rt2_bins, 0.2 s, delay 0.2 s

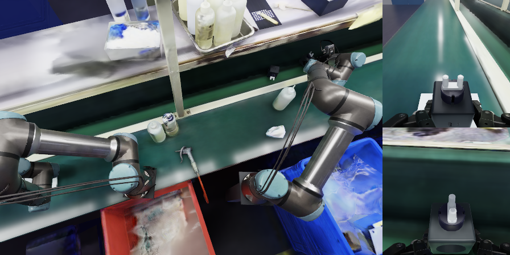R 816 -726 34, 63 29 -72, 42 -91 0, 58. L -43 989 62, -24 77 -59, 95 30 0, 58. Camera -100 2 1018, 39 3 -92, 3 -100 -2

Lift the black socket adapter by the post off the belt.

0 128 128 128 128 128 128 203 128 128 127 128 128 128 203
